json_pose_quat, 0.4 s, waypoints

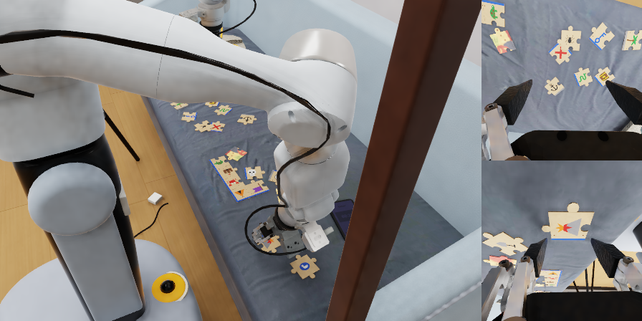R 394 -98 18, -7 48 -88, -99 -14 0, 61. L 464 435 181, 0 0 -100, -19 98 0, 97. Camera 81 -682 823, 30 70 -64, 92 -40 -1
{"right": {"position": [0.394, -0.098, 0.018], "rotation": [0.163, -0.731, 0.636, 0.187], "gripper": 0.061}, "left": {"position": [0.464, 0.435, 0.181], "rotation": [0.001, 0.095, -0.995, 0.002], "gripper": 0.097}}

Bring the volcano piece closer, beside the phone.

{"right": {"position": [0.393, -0.097, 0.010], "rotation": [0.163, -0.731, 0.635, 0.188], "gripper": 0.062}, "left": {"rotation": [0.002, 0.094, -0.996, 0.001]}}
